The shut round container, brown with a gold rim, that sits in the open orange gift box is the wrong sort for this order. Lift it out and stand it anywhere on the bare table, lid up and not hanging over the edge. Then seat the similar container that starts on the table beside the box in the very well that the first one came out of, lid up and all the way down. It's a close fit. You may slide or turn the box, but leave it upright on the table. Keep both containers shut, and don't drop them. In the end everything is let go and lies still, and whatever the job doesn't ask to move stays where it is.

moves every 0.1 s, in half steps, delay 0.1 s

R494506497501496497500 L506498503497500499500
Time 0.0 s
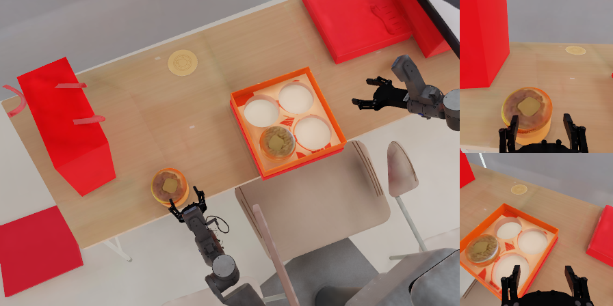C572 R590758376434558548560503580070e693751302 L464795313456530584588498547071e540786191

R487510494500490496500 L516496507494502497500
R472522488498480489500e526424536 L534486519488506495500
R462532487499472482500e526394552 L547478526483508494500
R455548482499464475500 L565468536477510492500
R447548480501460474500 L575462542472510491500
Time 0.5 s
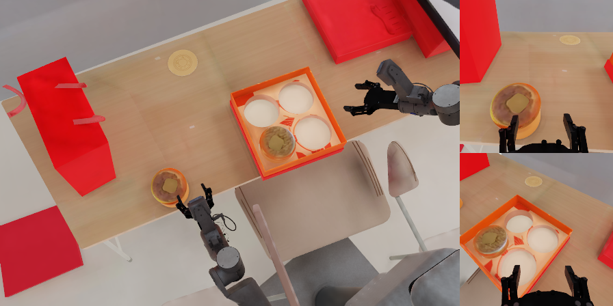C572 R582765372432566532542499591070e693740310 L472794316461545580590500544071e536785196

R446544483501458474500 L584458549471512489500e465488576
R436536482500458477500 L585460550471514489500e402468559
R428534479500458479500 L586470549469514490500
R429534477500456479500 L587486542459514494500e333408567
R430536478500456479500 L603502542447518492500e347390595
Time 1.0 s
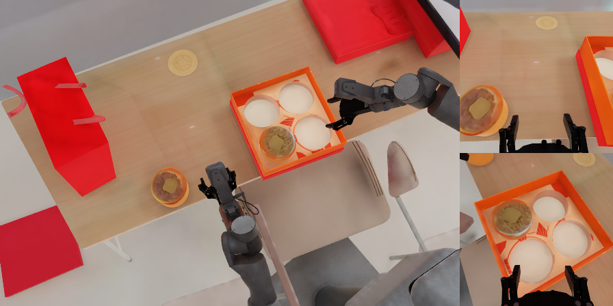C572 R568779366442581507504494600070e677737325 L490787327473562573593497536071e523779210

R431538477499458478500 L612512541438520489500e378382624
R437538479499460478500 L609520536435520491500e412386635
R441534481500462479500 L602522533436520493500e406358633
R451528487500470484500 L586518529445518497500e420358618
R461522488500478488500 L559512521454512501500e442370599
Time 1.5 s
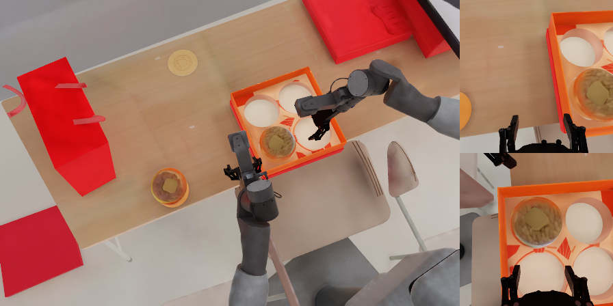C572 R554789360459590488469498595070e656734334 L513791335491584554597495525071e507764225

R474514492499484491500e457470513 L521504513471504505500e466406566
R482510492499488494500e470466513 L501496513490502506500
R493502504502496496500 L500500504
R497500502 Le495488503
Le494490501
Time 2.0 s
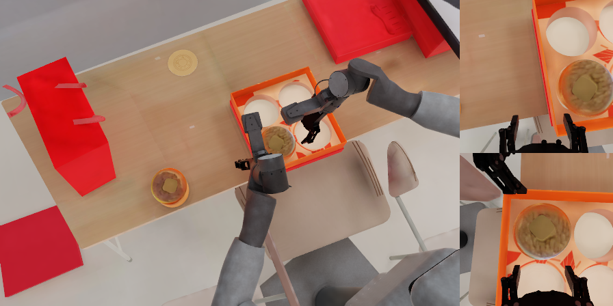C572 R550791359464592485461500592070e648730336 L516791337491590542597500523071e501749236

hold
hold
hold
R493504500500496500500 L502508499498498501500
R488510503500492500500 L501518497497496499500
R492514502500494500500 L503520498496496498500e489478504
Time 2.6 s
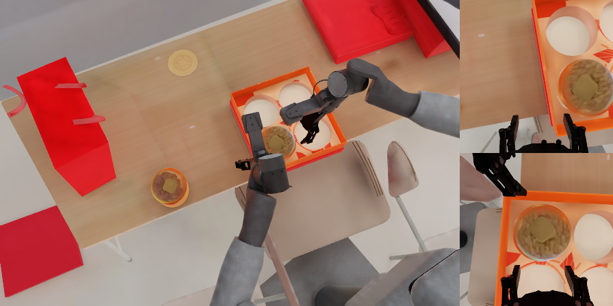C572 R549792359464592484458500591070e647730337 L516793337489590542597500524071e500748237

R499514503 L503518498495496499500e485468506
R501526502e499490503 L492520498494494501500
R502538499e498492501 L496532498493494500500
R506540503 L503540498492494498500e500482512
R504538502 L505542497493496500500e495476512
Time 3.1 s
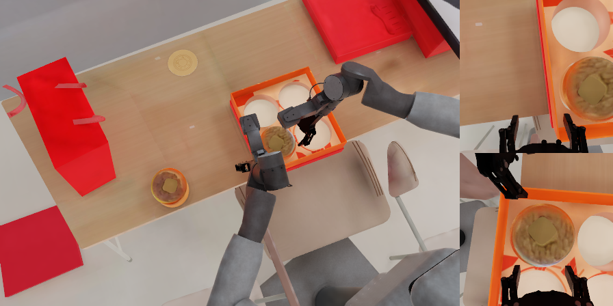C572 R548798360464592484458499591070e645730337 L517800337491593536596499529071e500745238

R502538499 L495530499
R503532498 L496526500
R502518499 L501514502
R502508499 L503508498e494486501
Le492484502
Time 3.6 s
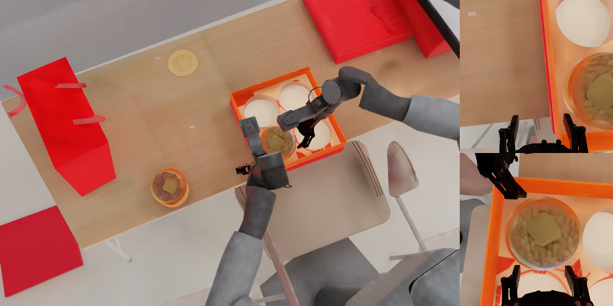C572 R549804360464592484458500591070e645732336 L517805336490593534596500530071e499743239

L496498500
hold
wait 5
R493500495 L506500506
R485500490 L512500509501500497500
R484498484498498501500 L520498511501502495500
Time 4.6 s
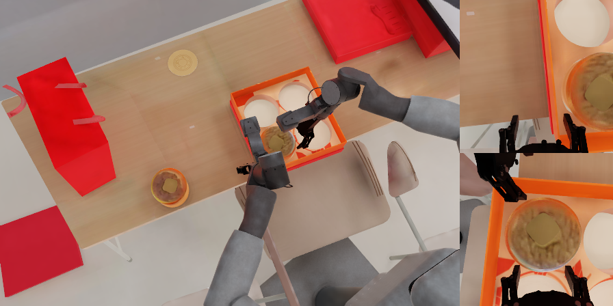C572 R547804359465592484458500591070e644732336 L518805337489593534596500529071e499741240

R487498482497496502500 L522496510503502494500e496478509
R488496479495494503500 L526494508503502494500e495474507
R486496476495494503500 L526492508502504496500
R486496476497496502500 L524492509502504496500
R486496476497496502500e492492502 L523492508502504496500
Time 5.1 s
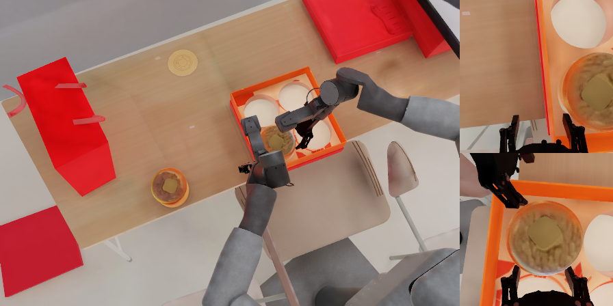C572 R547804359465592484458500591070e643732336 L518805338490593535595499530069e498738241

R486496476497494502500e492490502 L523494508501504495500
R487496478497494502500 L525494507501504495500
R487496478495494503500 L526492508501502495500
R487496478495496503500 L526492508502502496500
R489496477496496500500 L525492507504504495500
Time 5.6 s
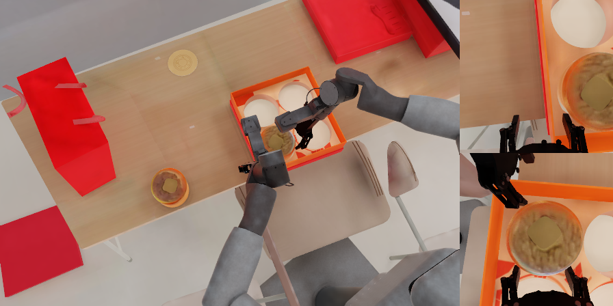C572 R547804359464592484458500591071e643731336 L518805338490593534595499530068e498738241

R488496475496496500500 L525494507504504495500
R486496476497494502500 L525494507501502495500
R486496476497494502500 L525494507
R483490480495494503500 L526494508501504495500
R482484481495494503500 L524492509502504496500
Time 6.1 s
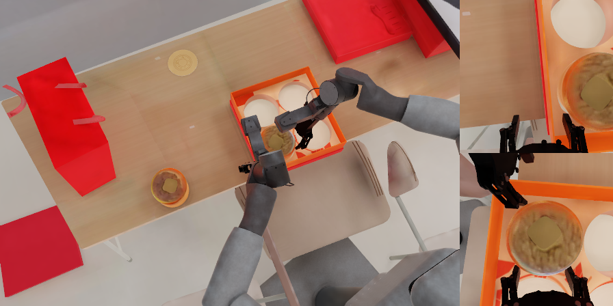C572 R547804359465592483458500591071e643730337 L518805338490593534596499530068e498738241

R482474481497496502500 L524480509504504495500
R481464479498496504500 L525470507502502496500
R481450479498494504500 L523454508505506497500
R486440480498494504500 L525444511510510497500e484470496
R485428481498494504500 L522432510515512498500e477466488
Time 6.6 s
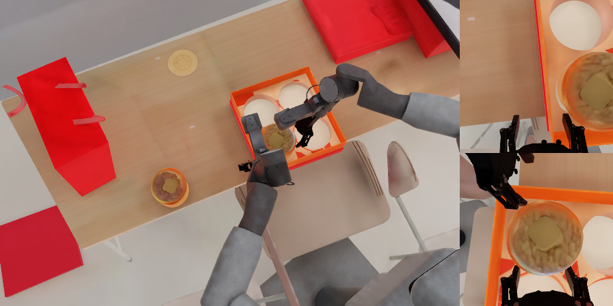C572 R547798359466592483458501591071e643727337 L518799338490593536596499528068e496735240

R486422480498494504500e501456506 L522426510518514499500
R486420480498494504500e501452506 L520426511518516499500
R487420482498496504500 L520426511518516499500
R486438480498496504500 L521442509512512497500
R488456479498494504500 L522460506510508497500
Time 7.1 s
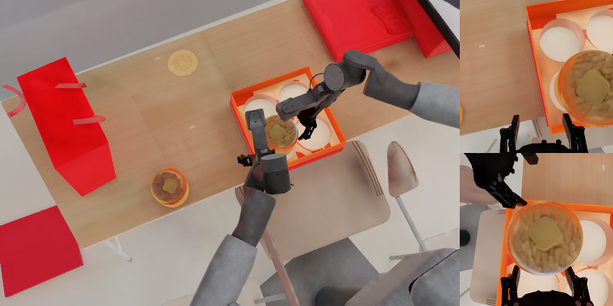C572 R547782360465592484458500591071e644719338 L517783339491587548598500519068e491729236

R490474478495494503500 L524478505504506495500
R490484478495496503500e497484502 L524488505502504496500e499488503
R488490479497496502500e497486502 L522492506502504496500e499488503
R489490481497494502500 L524492505501504495500
R488490479498494504500 L523494503501504495500
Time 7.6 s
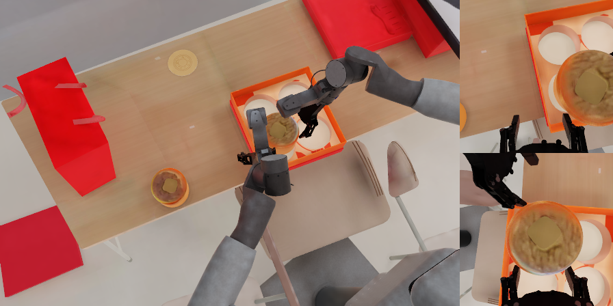C572 R547780360465592483458500591071e644717338 L518781339492587549598499518068e490727235

R488492479498494504500 L521494504502504496500
R490492478497494502500 L521494504
R490492478497496502500 L523494503
R490492478497496502500 L521496504
R490492478497494502500 L521496504
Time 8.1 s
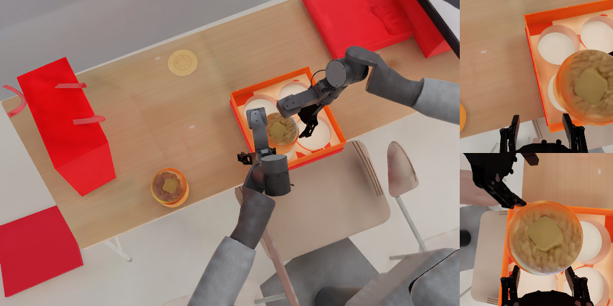C572 R547780360465592484458500591071e643717338 L518781339492586550598499517068e490727235

R490492478497494502500 L523496503
R490492478497494502500 L523494503
R475490477495498503500 L506494506501504495500
R460490475494502506500 L491496508502506496500
R423490471494508510500 L451494512502508496500
R399490469494512513500 L426496513504510495500
R380488461492516514500 L402494515505510497500
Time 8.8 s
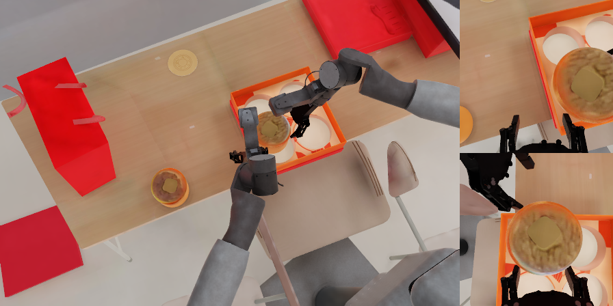C572 R536780360460591487467498594071e637719338 L507781341495586551599499512068e488726232

R374490458490518515500 L396496516505510497500
R370490455491516517500 L393496518504510495500e490460490
R369490453491516517500 L394496520504510495500e494450501
R369490453491516517500 L393492523504510500500
R372490451491516517500 L397492522504510500500
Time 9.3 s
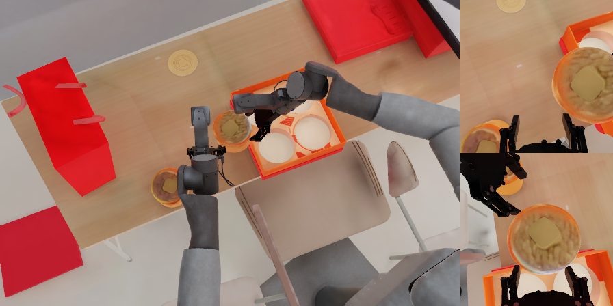C572 R507779358447585496488498599071e618725333 L476782344499585553600499503068e486720230

R394506453492512514500 L423508524504510500500
R413522453493508511500 L445524520503508498500
R445550460492502507500 L482552517502506496500
R466566462493496504500 L506572515
R481576467495494503500 L526584513502504496500
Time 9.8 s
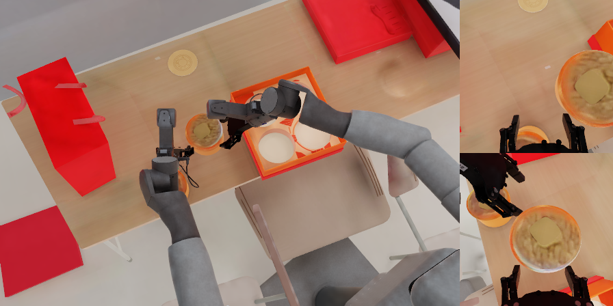C572 R492789356442582500499499600071e605731325 L459791346500584554600500500068e489720235

R483574466495494503500 L530582512502504496500
R483558466495494503500 L530566512501506495500
R481542467495494503500 L530550515501506495500
R480524470498494504500 L530532515502504496500
R482518469498494504500 L531526514502504496500
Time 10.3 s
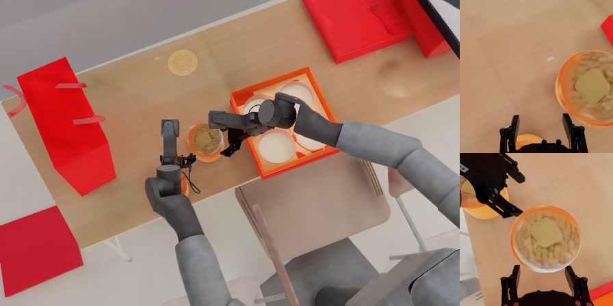C572 R492804355442582500499499600071e602737322 L459807345500584554600500500068e493727238

R482512469496494505500 L530518515504504495500
R482510469496494505500 L531516517504506495500
R487508473497496502500 L520508511503504498500
R493506476 L511502507500502500500
R501508481497498499500 L498500501500500500500
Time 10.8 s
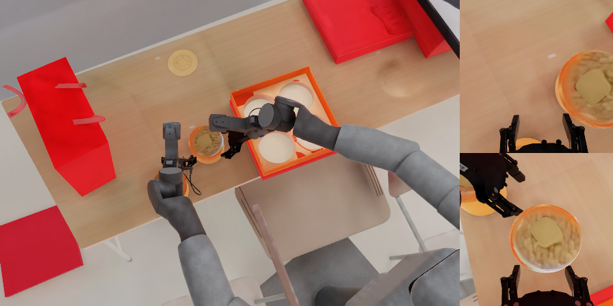C572 R492808355442582500499499600071e602739321 L459810345499584555600501500069e494729239

R507512489 L486500496499498503500
R510508494 L486498496
R515502498 L486496496
R511500503 L489498497
R505500504 L495500499e500508496
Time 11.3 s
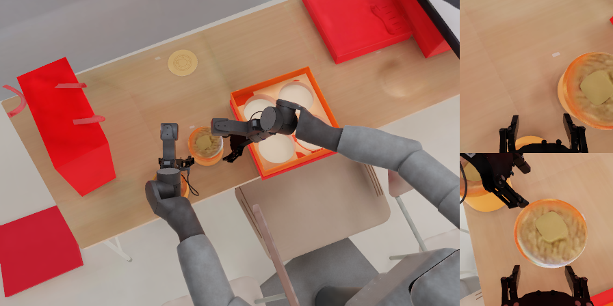C572 R494809353442582498498500600070e604740322 L456810345498584554600501501070e494729239

Le499508494
L504500500
hold
hold
hold
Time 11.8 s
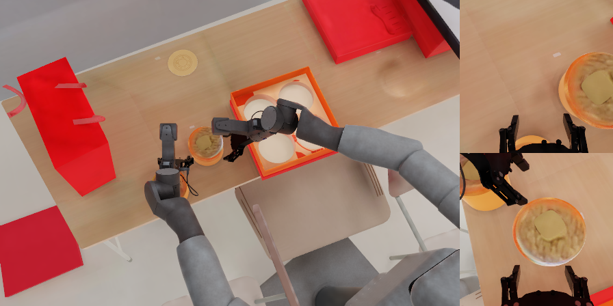C572 R494810353442582499498500600070e605740322 L456810345498584555600501501070e493730239

hold
hold
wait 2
R502484499 L497486499
R502468499 L495472499
R497444502 L492448498
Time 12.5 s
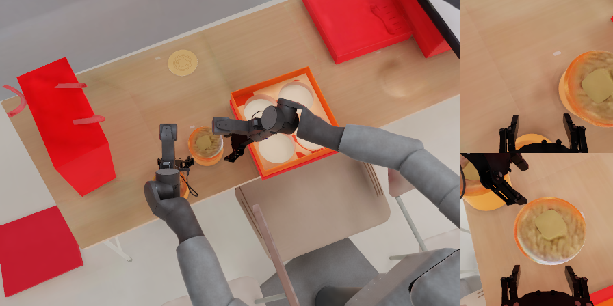C572 R495807353443582498498501600070e606740323 L456808344498584554600502501070e492729237

R494426501 L492434498
R478438483502500508500 L473446477503498501500
R465460463502502515500 L456466456503498498500
R445486430500502523500 L432484431501496497500
R432496410498502529500 L422488421501496497500
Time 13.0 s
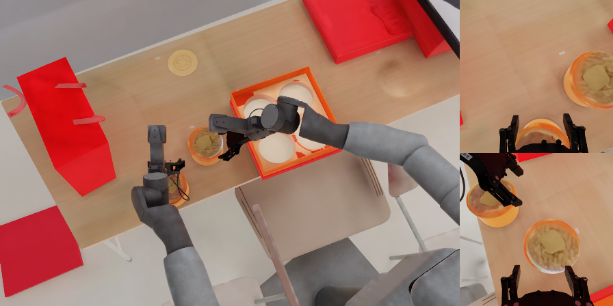C572 R488795348435576501500499600070e607741323 L448798335499584555600500502070e486724229

R426506397497500532500 L416494415502494496500
R423510392497498532500 L415500413502494496500
R437516407499500526500 L428504424
R447514420499500522500 L437506435500496500500
R466510446499500514500 L460504459e496512486
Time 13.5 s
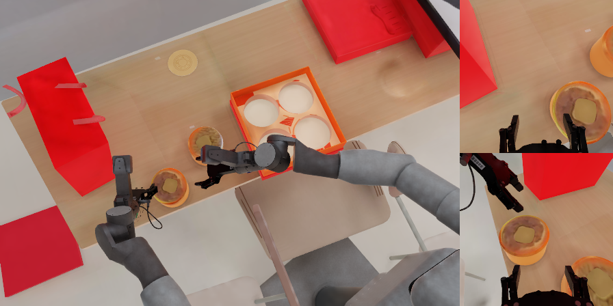C572 R471796326417556502502499600070e606753314 L429798316499583556600498506070e482723219

R477508465498500508500 L472504472e499512491
R488504484 L493500492
R495502491 L496500498
hold
hold
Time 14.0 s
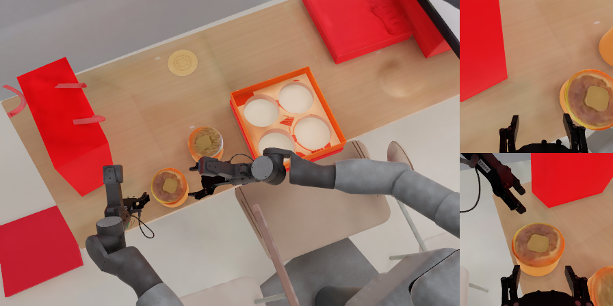C572 R468798322415553501502500600070e603755310 L426798313498583556600498506070e481725217

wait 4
R495512499 L503512501
R489524497 L503526501
R487538494 L504542500
R486546492 L503548501
R492542493 L503542501
R497534495 L503532501
